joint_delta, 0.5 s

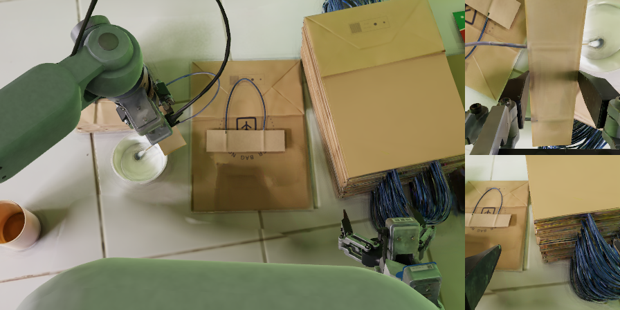R joints -115 73 28 122 11 -14 3, 288 -219 219, 78 10 -61, 14 -99 2, 101. L joints 25 -52 34 -84 43 -15 69, 451 158 136, 7 -11 -99, -54 83 -13, 44. Camera 91 3 1196, 27 1 -96, 5 -100 0

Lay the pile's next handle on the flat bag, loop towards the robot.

L430457602526598208431487
